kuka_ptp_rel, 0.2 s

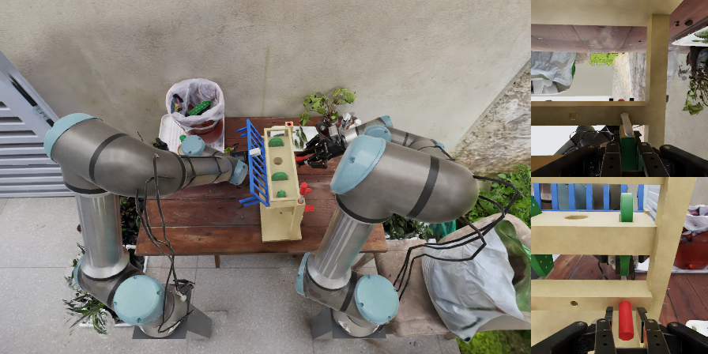R joints 66 -76 114 -89 -40 44, 486 -148 144, -6 86 -50, 100 7 -1, 30. L joints 61 -64 115 -60 -215 -187, 482 -65 169, 10 -99 8, 100 10 1, 15. Camera -134 -17 1036, 52 0 -85, 0 -100 0

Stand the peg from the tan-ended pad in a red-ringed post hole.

R: GRIP(27.3)
L: GRIP(14.9)
